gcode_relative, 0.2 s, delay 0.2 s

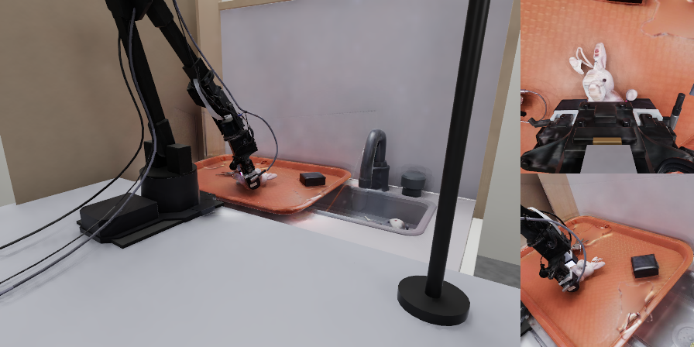R 185 -36 28, 26 -20 -94, -56 -83 2, 32. Camera -368 -502 257, 75 59 -29, 62 -79 -1

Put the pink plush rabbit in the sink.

G91 G1 X0.0 Y0.0 Z0.0 A0.0 B0.0 C0.0 S25.4
